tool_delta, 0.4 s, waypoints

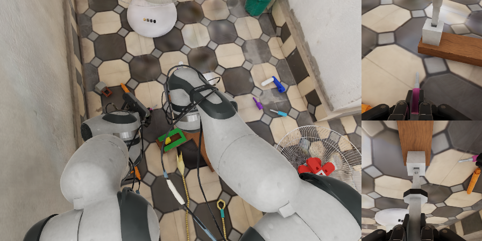R 59 829 413, -35 72 59, -86 0 -51, 19. L -67 961 339, 50 72 49, 71 -1 -71, 13. Camera 1003, 8 95 30, 100 -8 0

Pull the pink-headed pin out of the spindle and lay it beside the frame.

R507500509500500500481 L500500500500500500487
